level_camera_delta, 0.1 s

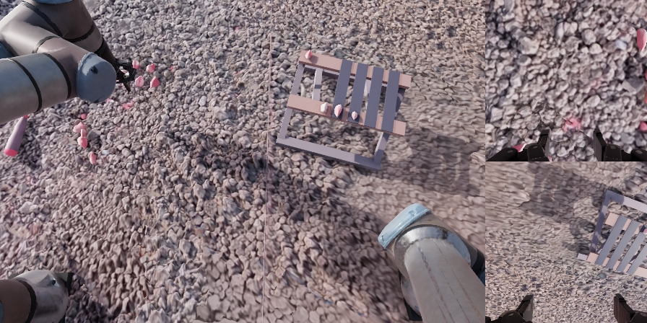R 523 346 332, -4 88 47, -100 -1 -5, 87. L -333 667 453, 0 100 -1, -96 0 -29, 51. Camera 764, 1 94 34, 100 -1 0

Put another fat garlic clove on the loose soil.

R500500500500500500501 L402524443500491500500
